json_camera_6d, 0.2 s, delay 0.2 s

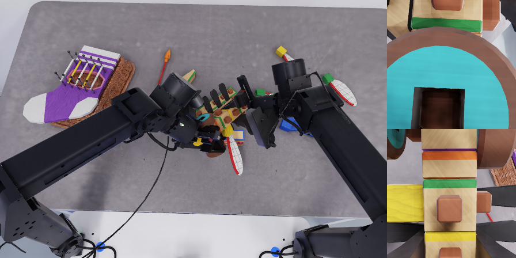R 85 -40 714, -73 8 68, -44 -82 -37, 31. L 48 45 685, 70 42 58, 62 7 -78, 51. Camera 824, 0 -39 -92
{"right": {"position": [0.085, -0.040, 0.714], "rotation": [-0.521, 0.569, -0.636, -0.438, -0.818, -0.374], "gripper": 0.031}, "left": {"position": [0.048, 0.045, 0.685], "rotation": [0.368, -0.905, 0.214, 0.616, 0.065, -0.785], "gripper": 0.051}}

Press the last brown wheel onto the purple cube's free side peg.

{"right": {"position": [0.070, -0.038, 0.696], "rotation": [-0.443, 0.574, -0.689, -0.412, -0.813, -0.412], "gripper": 0.016}, "left": {"position": [0.056, 0.047, 0.692], "rotation": [0.383, -0.901, 0.205, 0.589, 0.067, -0.805], "gripper": 0.036}}
